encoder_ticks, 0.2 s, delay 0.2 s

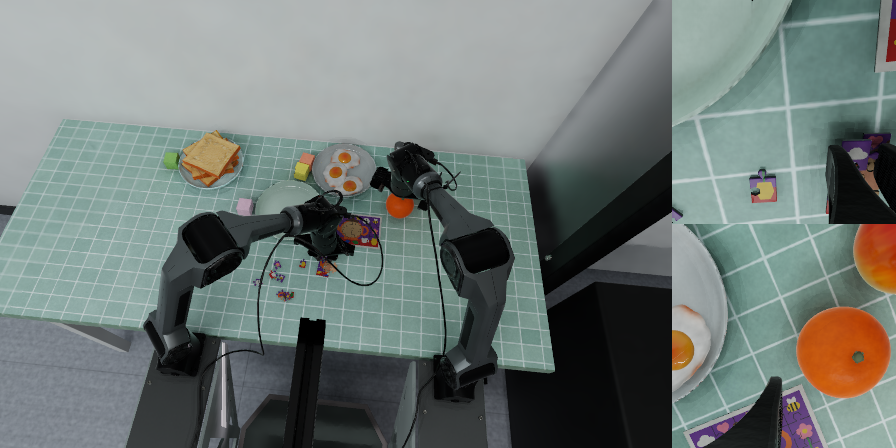R joints 24 112 -87 -13 61 53, 404 -168 101, 23 -10 -97, -40 -92 0, 99. L joints -49 116 -77 -1 54 -42, 255 12 19, 0 1 -100, -11 -99 -1, 20. Camera -153 -37 979, 46 3 -89, 9 -100 2
2323,3327,1061,1895,2736,2652,99,1492,3372,1172,2037,2659,1575,20

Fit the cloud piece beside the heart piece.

2323,3327,1061,1895,2736,2652,100,1495,3372,1182,2037,2648,1576,17
